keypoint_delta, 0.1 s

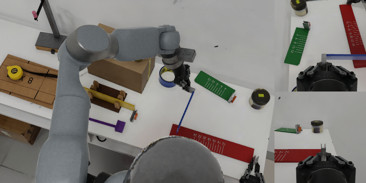R 457 1276 335, 30 30 90, 95 0 -32, 13. L 209 1203 608, 39 90 -18, -41 0 -91, 13. Camera 1300, 0 90 44, 100 0 0

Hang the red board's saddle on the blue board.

R507490497513501497488501505 L500500500506500511495500487
